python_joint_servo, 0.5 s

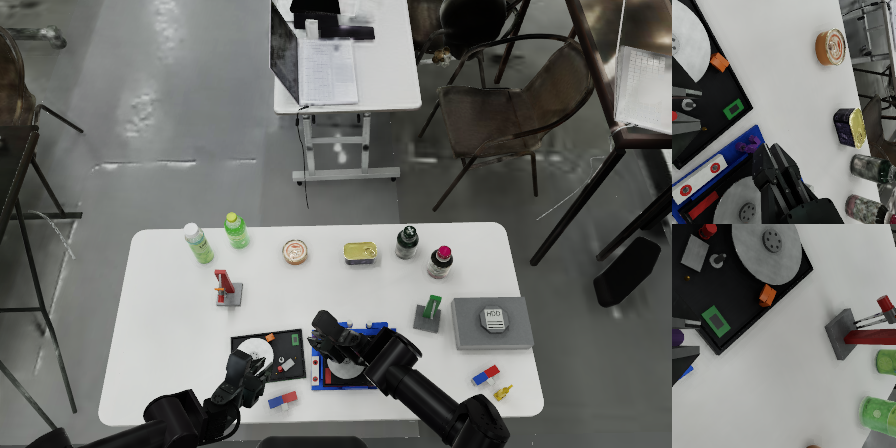R joints -41 -21 66 -71 -31 25 15, 482 23 79, 36 61 -70, 86 -51 0, 12. L joints -31 62 -76 -113 64 5 29, 388 144 139, 67 -38 -64, -45 -89 6, 17. Camera 70 -49 1437, 49 2 -87, 3 -100 0
right.servo_j([-0.712, -0.369, 1.148, -1.235, -0.536, 0.435, 0.255])
right.gripper.move(0.012)
left.servo_j([-0.545, 1.081, -1.330, -1.976, 1.114, 0.089, 0.508])
left.gripper.move(0.017)

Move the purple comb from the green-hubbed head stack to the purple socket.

right.servo_j([-0.710, -0.348, 1.156, -1.186, -0.521, 0.407, 0.259])
right.gripper.move(0.027)
